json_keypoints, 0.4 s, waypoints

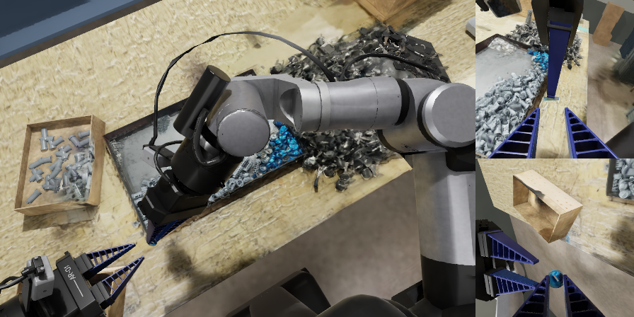R 328 116 197, -15 75 -64, -7 -65 -75, 17. L 319 156 204, 14 -95 -27, -94 -22 27, 29. Camera 235 3 757, 25 -15 -96, -50 -87 1
{"right": {"points": [346.0, 25.4, 273.9, 329.7, 127.8, 210.8, 327.1, 103.8, 183.2]}, "left": {"points": [302.3, 270.1, 237.1, 296.1, 150.6, 211.0, 341.9, 161.2, 197.6]}}

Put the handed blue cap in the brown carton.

{"right": {"points": [345.9, 25.3, 273.7, 328.9, 122.2, 204.4, 327.5, 109.1, 189.3]}, "left": {"points": [307.7, 239.3, 226.5, 301.4, 119.6, 200.9, 347.9, 130.4, 187.3]}}
